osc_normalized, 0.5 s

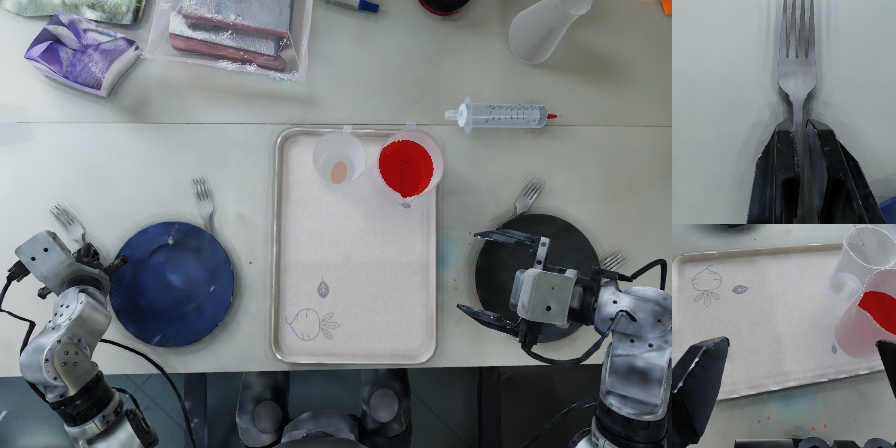R 261 -207 194, 27 74 -61, 96 -27 10, 82. L 320 343 12, 54 33 -77, 53 -85 0, 5. Camera 301 -15 722, 5 -5 -100, -6 -100 5

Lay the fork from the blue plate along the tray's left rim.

[0.000, 0.000, 0.000, 0.000, 0.000, 0.000, -1.00, -0.110, 0.101, 0.140, -0.005, 0.011, -0.117, 1.00]
